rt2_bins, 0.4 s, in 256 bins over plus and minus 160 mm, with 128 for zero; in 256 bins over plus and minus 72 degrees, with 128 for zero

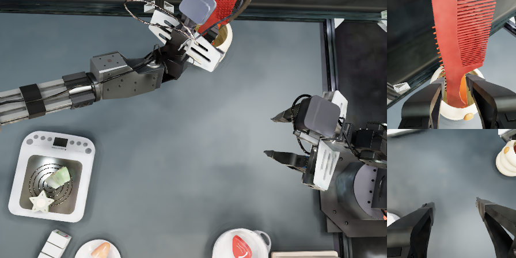R 92 -200 232, 19 64 -74, 95 -31 -3, 53. L 338 -98 134, 68 -52 -52, -58 -81 6, 28. Camera 4 -2 854, 16 -9 -98, -1 -100 9

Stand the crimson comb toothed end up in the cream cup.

0 128 128 128 128 128 128 4 129 130 128 128 129 128 255
